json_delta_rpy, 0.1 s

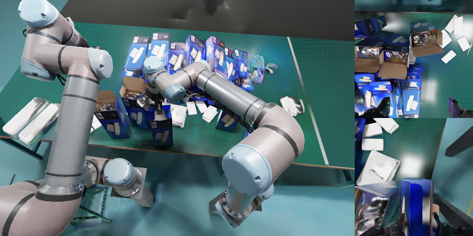R 331 174 416, 0 0 -100, -97 -25 0, 45. L 370 434 688, 46 4 -89, -1 100 3, 87. Camera -194 46 1226, 51 3 -86, 9 -100 2

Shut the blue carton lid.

{"right": {"position": {"x": -4.0, "y": -1.0, "z": -3.7}, "grip": 0.43}}
